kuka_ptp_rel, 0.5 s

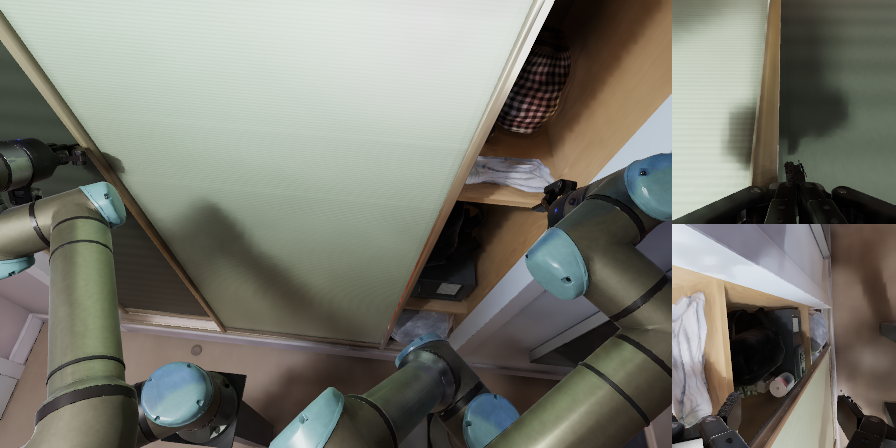R joints 43 -131 110 -83 -75 -129, 317 -341 923, 34 0 -94, -94 9 -34, 79. L joints 119 -110 119 -145 -112 21, 410 567 921, 76 1 -65, 0 100 0, 0. Camera -97 2 1578, 51 3 -86, 10 -99 2

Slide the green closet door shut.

R: GRIP(78.7)
L: PTP_REL {A1 -5.14, A2 -3.62, A3 2.38, A4 -0.04, A5 3.78, A6 -3.75}
L: GRIP(0.0)
